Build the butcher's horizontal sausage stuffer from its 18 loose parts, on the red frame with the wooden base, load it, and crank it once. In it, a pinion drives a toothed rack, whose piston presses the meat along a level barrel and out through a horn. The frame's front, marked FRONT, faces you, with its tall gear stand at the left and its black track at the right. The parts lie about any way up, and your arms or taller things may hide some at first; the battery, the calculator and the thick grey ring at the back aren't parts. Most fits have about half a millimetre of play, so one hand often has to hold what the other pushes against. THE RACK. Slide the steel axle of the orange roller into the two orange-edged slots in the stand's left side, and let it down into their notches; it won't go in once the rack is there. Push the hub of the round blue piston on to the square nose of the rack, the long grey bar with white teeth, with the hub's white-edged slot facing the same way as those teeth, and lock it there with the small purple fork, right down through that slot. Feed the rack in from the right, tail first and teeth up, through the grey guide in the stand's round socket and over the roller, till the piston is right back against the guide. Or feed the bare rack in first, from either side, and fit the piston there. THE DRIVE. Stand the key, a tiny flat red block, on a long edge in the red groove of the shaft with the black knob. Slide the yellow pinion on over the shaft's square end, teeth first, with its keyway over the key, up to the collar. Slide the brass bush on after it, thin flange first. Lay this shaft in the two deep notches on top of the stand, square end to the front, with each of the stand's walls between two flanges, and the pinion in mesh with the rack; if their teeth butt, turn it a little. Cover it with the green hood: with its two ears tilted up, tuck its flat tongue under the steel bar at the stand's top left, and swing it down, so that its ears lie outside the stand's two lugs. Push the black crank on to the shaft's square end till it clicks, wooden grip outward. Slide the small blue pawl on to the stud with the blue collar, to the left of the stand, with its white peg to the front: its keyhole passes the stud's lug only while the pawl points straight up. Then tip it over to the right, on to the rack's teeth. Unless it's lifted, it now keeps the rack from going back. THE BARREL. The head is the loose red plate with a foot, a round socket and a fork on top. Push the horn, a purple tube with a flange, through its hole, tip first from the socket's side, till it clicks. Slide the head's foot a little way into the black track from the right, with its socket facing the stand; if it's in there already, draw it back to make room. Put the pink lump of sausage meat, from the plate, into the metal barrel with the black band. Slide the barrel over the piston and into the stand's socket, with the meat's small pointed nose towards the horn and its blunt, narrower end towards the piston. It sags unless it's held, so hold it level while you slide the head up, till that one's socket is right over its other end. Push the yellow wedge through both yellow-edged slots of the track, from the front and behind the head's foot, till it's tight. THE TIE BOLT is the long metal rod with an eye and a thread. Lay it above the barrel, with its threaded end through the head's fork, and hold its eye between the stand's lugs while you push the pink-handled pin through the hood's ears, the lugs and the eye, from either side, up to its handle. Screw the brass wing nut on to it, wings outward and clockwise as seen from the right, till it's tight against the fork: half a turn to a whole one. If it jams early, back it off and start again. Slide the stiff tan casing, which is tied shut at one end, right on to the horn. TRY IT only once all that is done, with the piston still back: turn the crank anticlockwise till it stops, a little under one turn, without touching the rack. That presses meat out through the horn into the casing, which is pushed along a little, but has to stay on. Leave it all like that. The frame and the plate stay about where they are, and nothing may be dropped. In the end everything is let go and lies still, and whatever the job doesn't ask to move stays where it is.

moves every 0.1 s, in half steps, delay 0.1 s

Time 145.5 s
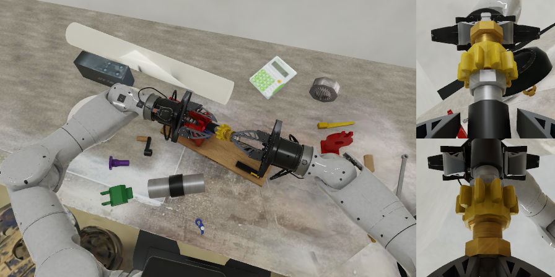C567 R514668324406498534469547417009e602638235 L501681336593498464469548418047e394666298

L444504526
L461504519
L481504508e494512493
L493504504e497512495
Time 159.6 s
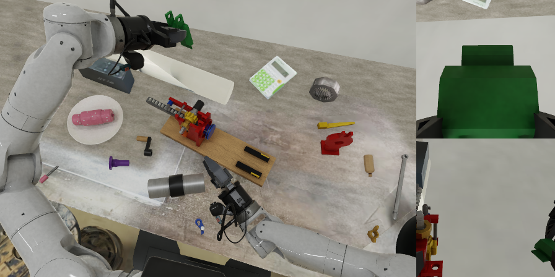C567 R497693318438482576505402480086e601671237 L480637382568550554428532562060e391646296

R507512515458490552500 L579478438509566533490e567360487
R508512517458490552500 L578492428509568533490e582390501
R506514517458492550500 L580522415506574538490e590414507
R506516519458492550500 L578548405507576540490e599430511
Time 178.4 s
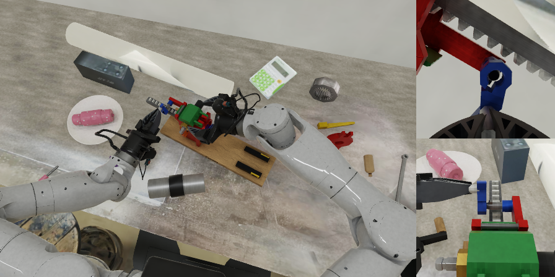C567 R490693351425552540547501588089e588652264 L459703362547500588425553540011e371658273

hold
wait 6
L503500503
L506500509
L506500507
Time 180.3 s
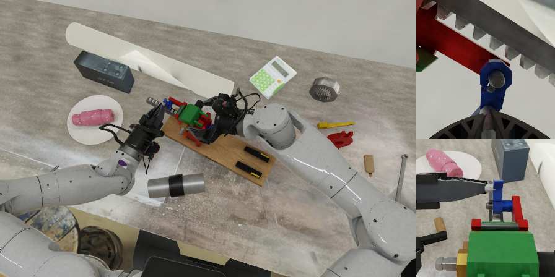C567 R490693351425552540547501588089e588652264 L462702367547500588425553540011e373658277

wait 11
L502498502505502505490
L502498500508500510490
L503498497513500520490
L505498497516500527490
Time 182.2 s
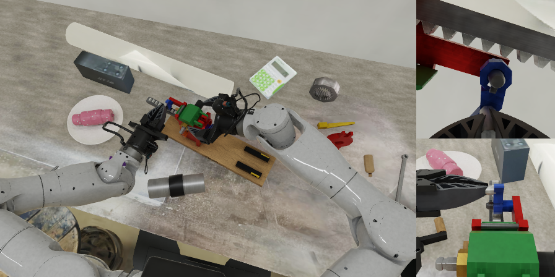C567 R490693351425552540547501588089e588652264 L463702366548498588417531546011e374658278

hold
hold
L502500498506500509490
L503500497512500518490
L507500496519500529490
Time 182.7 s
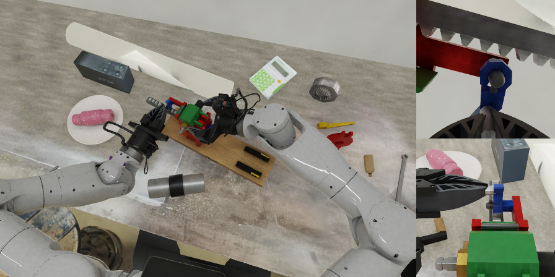C567 R490693351425552540547501588089e588652264 L463702366548498588415525547011e374658278

L509500496523500538490
L509502496523500542491
L509502496523500542490
L509502496523500540490e500508498
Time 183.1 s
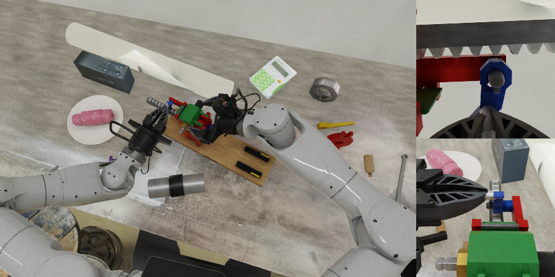C567 R490693351425552540547501588089e588652264 L465702365549497587413493548011e375658279

L509504496523500540490e500510498
L507506494523500540491
L507506496523500540491
L507506496523500540491
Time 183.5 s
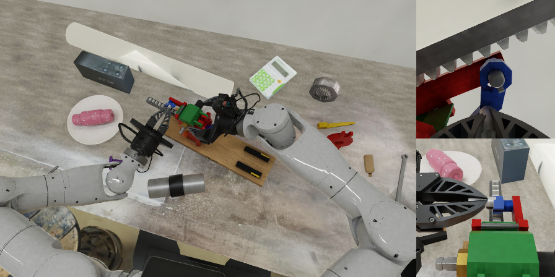C567 R490693351425552540547501588089e588652264 L467703364550497587420459544011e375659280

L507508496523500540490
L507508496523500540491
L506508499523500540490
L506508499523500540491
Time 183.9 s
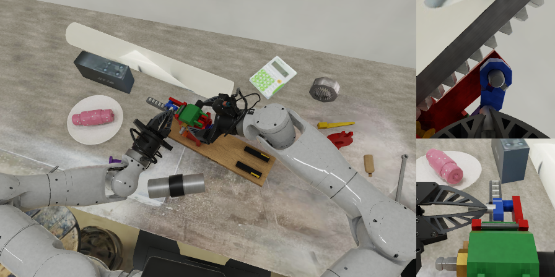C567 R490693351425552540547501588089e588652264 L468704363550497586435433536011e376659281

L505510497523500542491e502506502
L503510497523500542491e500506502
L502510500523500540490
L502508500517500531490
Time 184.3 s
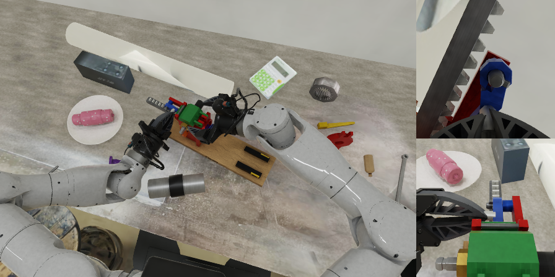C567 R490693351425552540547501588089e588652264 L469707363551498586459412522011e377660282

L502506500514500526491
L502504500507500513491
hold
hold
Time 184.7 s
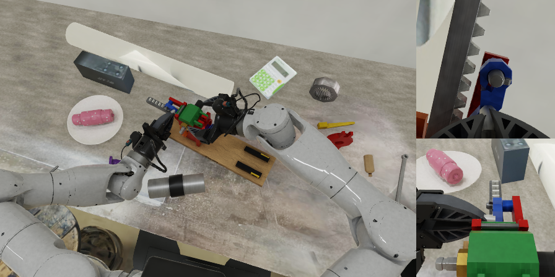C567 R490693351425552540547501588089e588652264 L469708362551499586476404513011e377659283

hold
R516502499497506497500 L500500500500500500517
R533506499492510493500 L500500500500500500517
R567504500489518488492 L491500486500500500513
R595506502486526483492 L481502469
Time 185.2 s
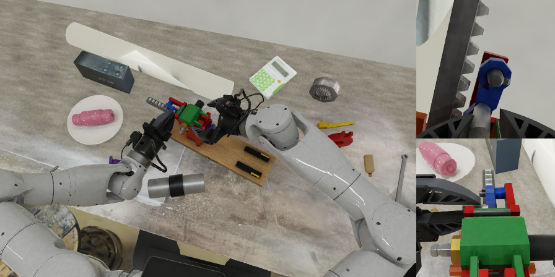C567 R496694351429557542552502585087e590651262 L469708362552498586475404513026e377659283

R611504502486530483489 L473504463e483488477
R615502502486530485493 L474504465e485486479
R619500503487530487491 L486500481
R619498503489530486494 L493500495
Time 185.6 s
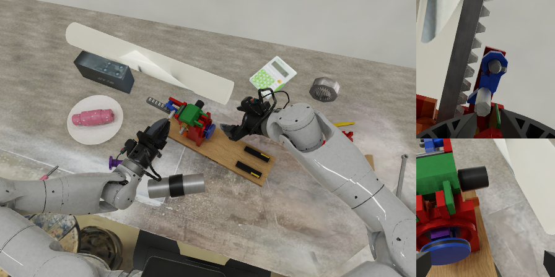C567 R519696351447570548569504572075e595649254 L466708355552499586475404513026e374658279

R621496502491530488491
R621496500491530488493e516472462
R622496496492532490491e514468462 Le506486511
R623494494492532490494 Le509484514
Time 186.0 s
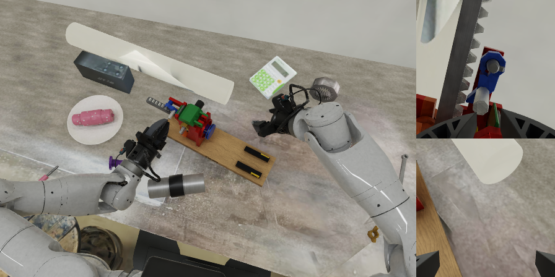C567 R543696351464578552583502555064e599646247 L465708355551499586475404513026e374657279

R623496490490532492491 L502496500
R620494488492532493494
R621496482494532493495
R618496478493532495500e508478461 Le509488512
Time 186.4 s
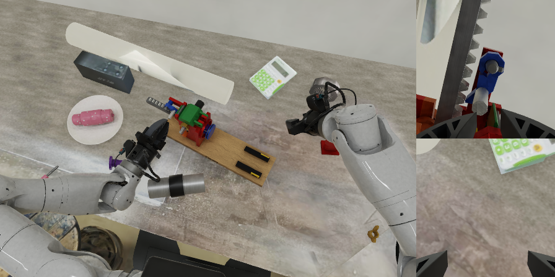C567 R568695348481583553594499535054e601643239 L465708355551498586475404513026e375655280

R616498471493534497500e506468460 Le512484516
R622498467495536495500 L504498501
R612504459496534499500
R601506457496534501500
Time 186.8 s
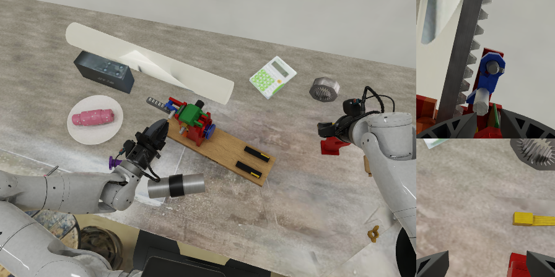C567 R591695342496585552599498511053e603640231 L465708355551498586475404513026e377653282

R574506465497526503500
R546504476498516502500 Le512486516
R522502487498508500500 Le512486516
R507500494e497490497 L504498501
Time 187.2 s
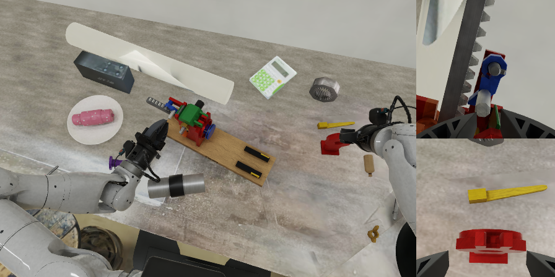C567 R604696336502586551600500496053e604640226 L465708355551499586475404513026e377653283

hold
hold
hold
hold
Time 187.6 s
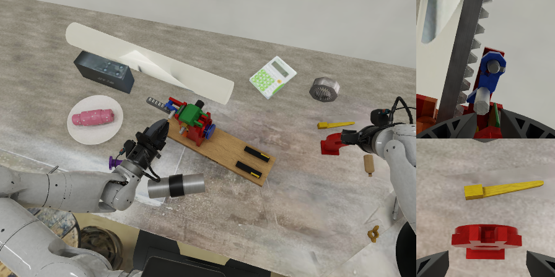C567 R605696335503587550600500495053e604638226 L465708355551499586475404513026e378652284

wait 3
R500514508
R501528516
R505548521498502498500
R506558527498504498500
R503554524e488482537
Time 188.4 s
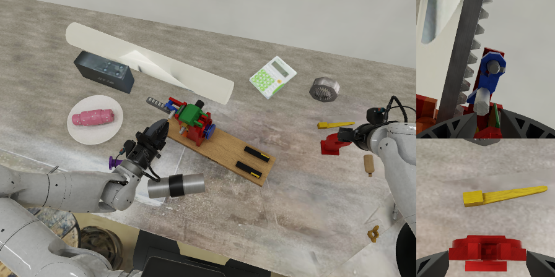C567 R606700339503586551600500494053e603638229 L465708355551499586475404513026e378652284

R504544520e486480532
R506522509498502498460
R502510502500502500460
R502504498500500500461
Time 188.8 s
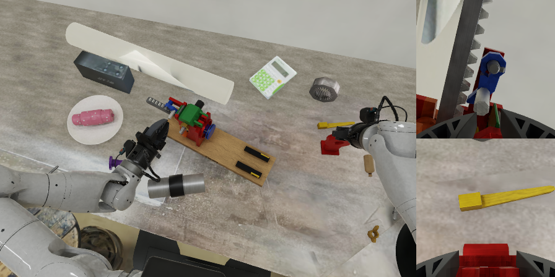C567 R606708343504587550600500492039e601636235 L465708355551499586475404513026e378652284

R502504498500500500469
R502504498498500500469
R500502498498500500469
hold
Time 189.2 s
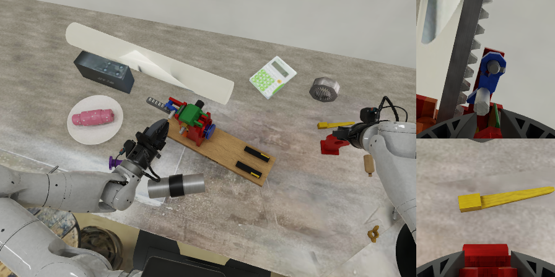C567 R606708343504586550600500492032e601636235 L465708355551499586475404513026e378652284

hold
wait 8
R502486498 L502492491494506493500
R502470498 L506484482487512487500
R481458496502488498490 L510470471478518476507
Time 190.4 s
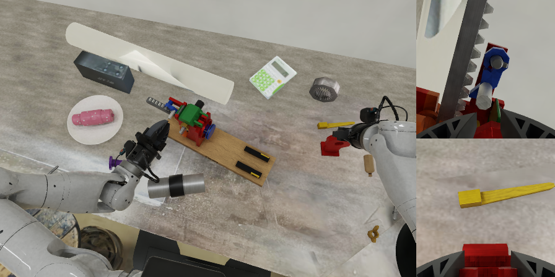C567 R606708342504587549600500492032e601636235 L466708354553499585474405516026e377651283

R461454492503476497490 L515458464470522468507e454496420
R427468475502456498490e498474472 L513452466466522465508e449518399
R406480461500440498490e498472470 L516448470464520465505
R395488451500434498490 L516446472461518463508
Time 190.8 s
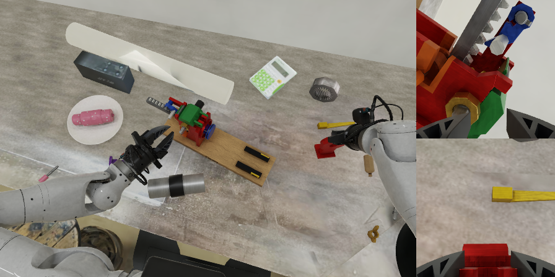C567 R595702337494588547599498517032e601632230 L470703345569508572460421546035e368653266

R393488452502434498490 L518446471459518462506
R391488450502434500490 L520450477458516466508
R390488448501434504490 L522460477457516471506e499506484
R398492453501438506490 L525468476460514474508e498490502
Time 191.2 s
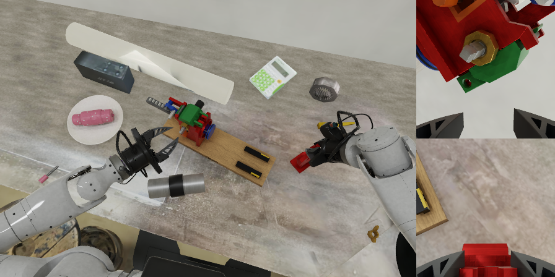C567 R573701326473589538579498561032e601630226 L474695339580511559452452574044e364664250

R403498458503442505490 L527480476458514478506
R428500471503458503490 L528484478455512481508
R453500482501474504490 L527482482455510481505
R476496495501486504490 L531482483453510482508
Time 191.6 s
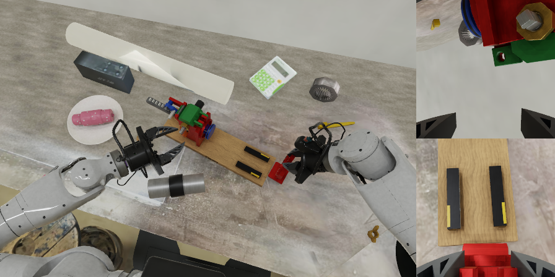C567 R556702318459587526553500585032e600628227 L479692334586516548454488588054e364662252

R492494500 L533484485449508482506
R499494504 L537486484446504485510
R499494504 L539492483444504486507
R499494504 L542496485444500486510
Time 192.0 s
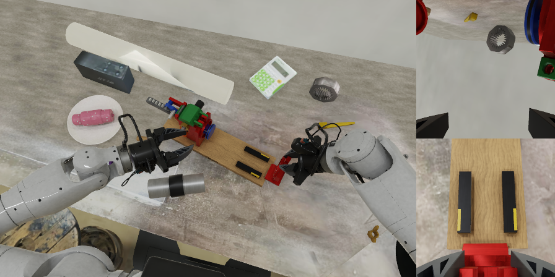C567 R554702317457587524550501587032e599627228 L486690331590522537458531585064e365657259

R499492504 L543502489442498488507
R498492502 L544508486441494490510
R498494502 L543516489439492493507e522480546
R498496502 L544520484439488493510e522490544
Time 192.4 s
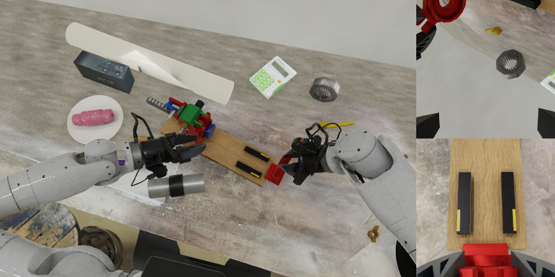C567 R554702318457587524550501587032e599627228 L493690330591526531460565565075e369648268

R498496502 L544528484439484493507
R498496502 L545530482441482494509
R498496502 L544530484446480495506
R498496502 L543532480448478495500
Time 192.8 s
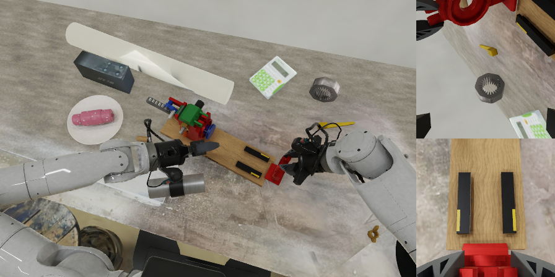C567 R554702318457587524550501587032e599627228 L503695328589535529459589519087e375645279

R498496502 L543534480447476493500e533508546
R498496500 L544538476447472493500e535518546
L542544475447470493500
L544548468449468493500
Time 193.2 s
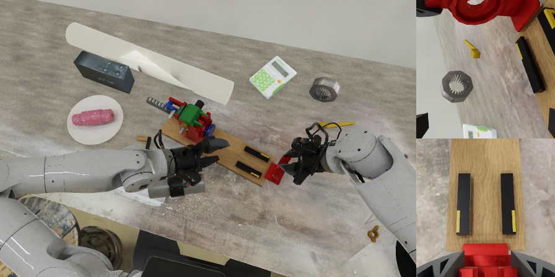C567 R554702318456587524550501587032e599627228 L510701326585541532463591481089e381645287

L543546472451466492500
L544548466453466490500
L540548469457464489500
L539552461457462491500e550586534
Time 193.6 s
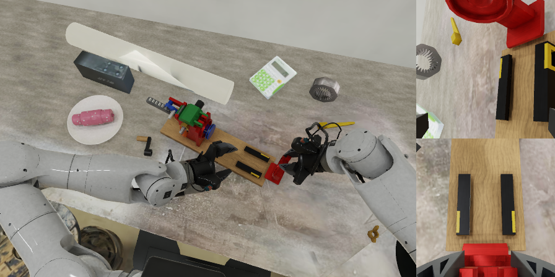C567 R554701318456587524550500587032e599627228 L518711322578549539483577438089e392653297

L539552461459462489500e553602525
L539554455460460486500
L534556458461458488500
L530544461469470488500
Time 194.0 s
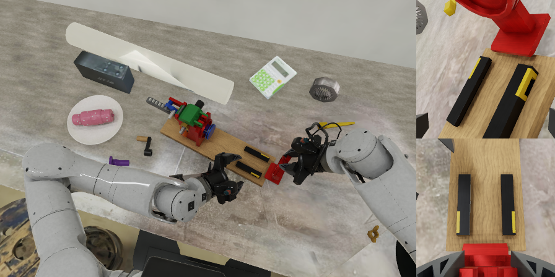C567 R554701318456587525550500587032e599627228 L525721316569555548511557418089e403670302

L522534471478478493500
L509518486489488496500
L504506491e509502504
Le503490505
